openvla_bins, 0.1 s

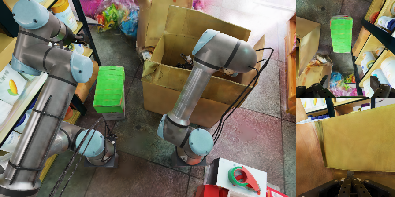R 159 -183 1255, -92 25 31, -2 -81 59, 0. L -316 -240 761, -3 -7 100, -100 -2 -3, 88. Camera 1421, 2 -46 -89

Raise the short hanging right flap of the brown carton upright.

124 134 133 131 125 131 0 128 128 128 128 128 128 255
